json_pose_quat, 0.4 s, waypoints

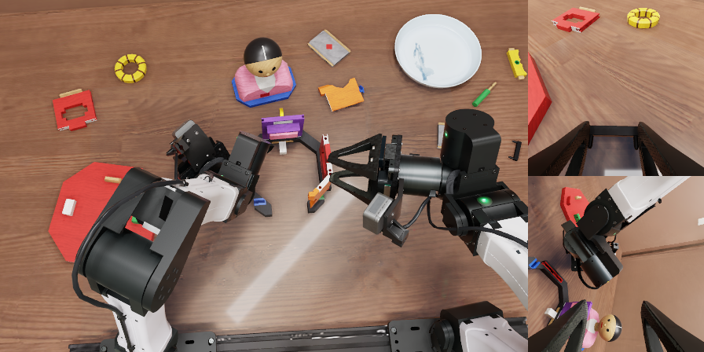R 254 -58 222, 24 95 -20, 29 13 95, 47. L 371 202 30, 63 59 -51, 67 -75 -4, 42. Camera 30 52 850, 33 0 -94, -6 -100 -2
{"right": {"position": [0.254, -0.058, 0.222], "rotation": [0.001, -0.193, -0.750, -0.633], "gripper": 0.047}, "left": {"position": [0.371, 0.202, 0.030], "rotation": [0.191, -0.814, -0.301, -0.458], "gripper": 0.042}}

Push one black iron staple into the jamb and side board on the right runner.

{"right": {"position": [0.253, -0.029, 0.189], "rotation": [0.012, -0.158, -0.750, -0.643], "gripper": 0.048}, "left": {"position": [0.369, 0.199, 0.061], "rotation": [0.138, -0.825, -0.255, -0.486], "gripper": 0.000}}
